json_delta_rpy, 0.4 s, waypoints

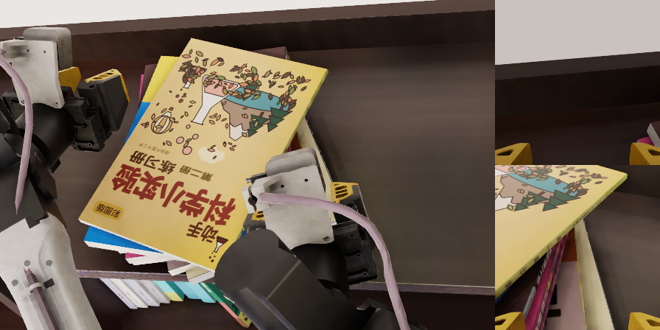R 376 208 448, 90 27 -34, 29 -96 1, 49. L 523 472 461, 94 -11 -34, -11 -99 0, 46. Camera 3 -4 1115, 50 33 -80, 17 -94 -29

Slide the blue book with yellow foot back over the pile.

{"right": {"position": {"x": 0.1, "y": 0.2, "z": 0.2}, "rotation": {"roll": 0.0, "pitch": 0.0, "yaw": 0.1}, "grip": 0.53}, "left": {"position": {"x": 10.0, "y": 11.5, "z": -24.9}, "rotation": {"roll": -0.2, "pitch": 2.1, "yaw": 0.5}}}
